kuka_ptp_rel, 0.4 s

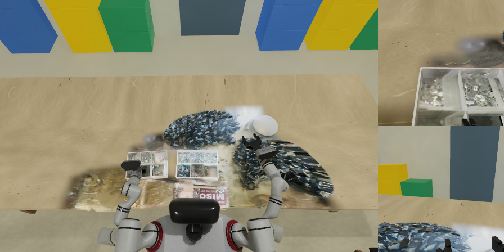R joints 10 112 -59 -87 -108 -49 124, 527 -327 181, 93 27 -25, 28 -96 3, 63. L joints -2 -106 95 115 166 74 -202, 399 319 39, 63 9 -78, 8 -100 -5, 2. Camera -97 9 1317, 53 1 -85, 0 -100 -1

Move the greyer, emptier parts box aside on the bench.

L: PTP_REL {A1 -1.87, A2 1.59, A3 -1.88, A4 3.07, A5 -1.90, A6 4.60, A7 -0.71}
L: GRIP(0.0)
